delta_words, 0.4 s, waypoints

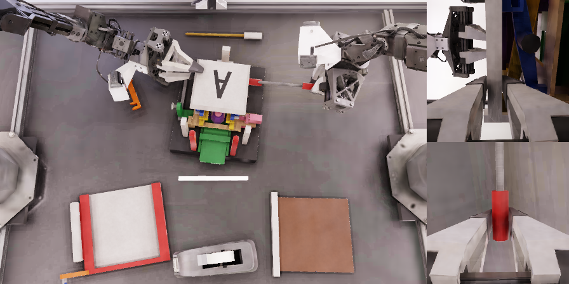R 227 718 345, -31 95 4, 12 0 99, 13. L -23 709 371, 93 0 -37, -1 100 -2, 12. Camera 798, 1 96 30, 100 -1 0

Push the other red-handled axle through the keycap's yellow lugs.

R left 9 up 1 away 9 tipaway 1 close 13 L left 1 near 4 cw 1 close 12
